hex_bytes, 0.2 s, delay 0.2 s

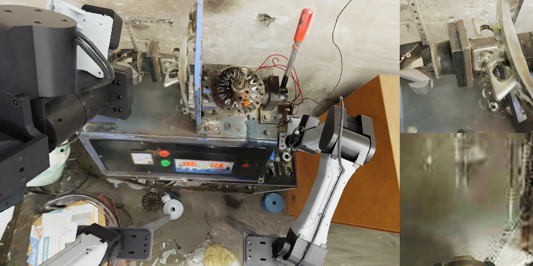R 365 1001 255, 2 96 29, 100 -1 -3, 19. L -129 344 201, 16 68 71, 98 -1 -21, 0. Camera 710, 0 96 28, 100 0 0

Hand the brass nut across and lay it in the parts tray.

7F17FD8057F17F0806DA0800800800800800800FFF
